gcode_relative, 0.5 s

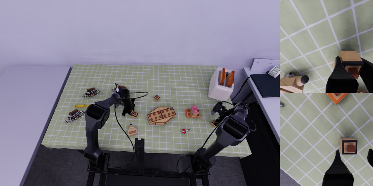R 249 -464 59, 12 13 -98, 73 -68 0, 53. L 323 121 29, -6 -17 -98, 89 -45 2, 31. Camera -195 18 1016, 57 4 -82, 3 -100 -2

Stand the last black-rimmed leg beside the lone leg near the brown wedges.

T1 G91 G1 X2.2 Y4.0 Z-16.1 A-0.1 B-0.2 C0.4 S53.9
T2 G91 G1 X-2.6 Y-0.7 Z-5.8 A-0.3 B0.4 C-0.5 S0.0
